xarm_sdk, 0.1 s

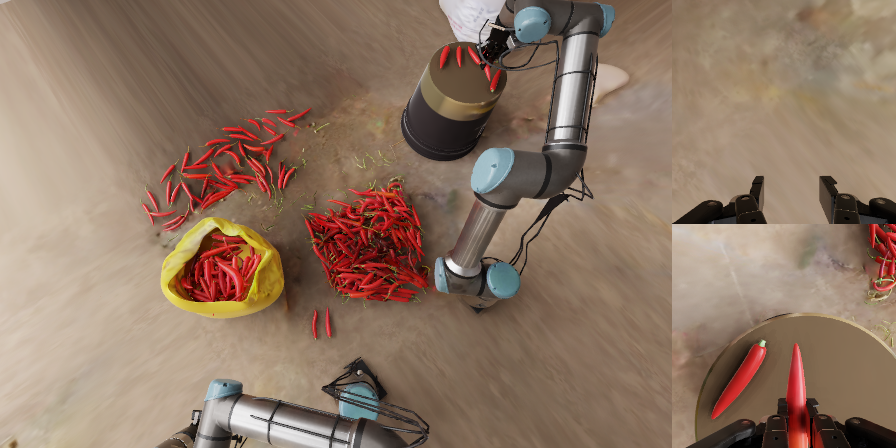R 569 -685 415, 0 0 -100, 46 89 0, 17. L 220 689 217, 0 0 -100, -76 65 0, 49. Camera 200 232 1328, 24 -19 -95, -61 -79 0
right.set_servo_cartesian([568.8, -684.6, 415.3, 179.9, 0.1, 152.4])
right.set_gripper_position(163)
left.set_servo_cartesian([219.9, 689.1, 216.8, -179.9, 0.2, -130.3])
left.set_gripper_position(479)

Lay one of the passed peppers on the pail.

right.set_servo_cartesian([567.8, -683.7, 395.4, 180.0, 0.3, 152.3])
right.set_gripper_position(166)
left.set_servo_cartesian([219.8, 689.2, 216.8, -179.9, 0.2, -130.3])
left.set_gripper_position(481)
